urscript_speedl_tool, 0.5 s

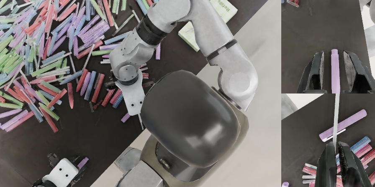R -16 1014 157, 11 94 -32, -96 1 -30, 5. L -148 1028 -7, 52 64 56, 73 -1 -68, 25. Camera 1057, 0 99 16, 100 0 0

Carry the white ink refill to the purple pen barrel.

speedl(in_tool([0.032, 0.041, 0.013, -0.24, 0.00, 0.65]), a=5) # right
rq_move(255) # right
speedl(in_tool([0.000, 0.000, 0.000, 0.00, 0.00, 0.00]), a=5) # left
rq_move(174) # left
